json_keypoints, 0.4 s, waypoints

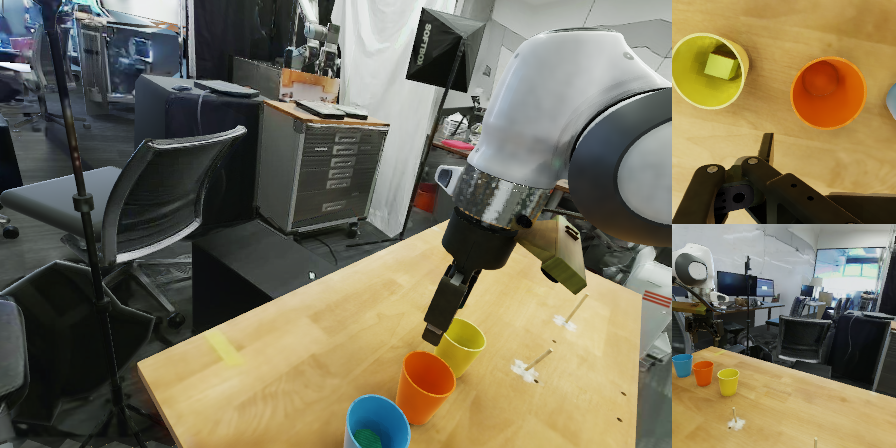R 540 184 166, 2 -2 -100, -37 93 -2, 88. Camera 374 538 452, 69 -57 -44, -56 -81 19
{"arm": {"points": [537.5, 186.6, 285.9, 559.3, 134.1, 167.3, 519.8, 234.4, 164.7]}}

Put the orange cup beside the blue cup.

{"arm": {"points": [526.6, 189.4, 370.5, 546.5, 138.8, 250.7, 507.1, 239.3, 250.3]}}
